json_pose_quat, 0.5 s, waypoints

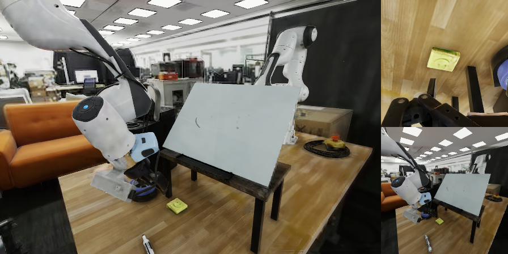R 533 -59 114, 49 5 -87, -12 99 -1, 89. Camera 196 -484 481, 75 60 -29, 62 -79 -2
{"arm": {"position": [0.533, -0.059, 0.114], "rotation": [0.253, -0.059, 0.966, 0.013], "gripper": 0.089}}

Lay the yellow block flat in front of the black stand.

{"arm": {"position": [0.553, -0.085, 0.084], "rotation": [0.244, -0.001, 0.970, 0.001]}}
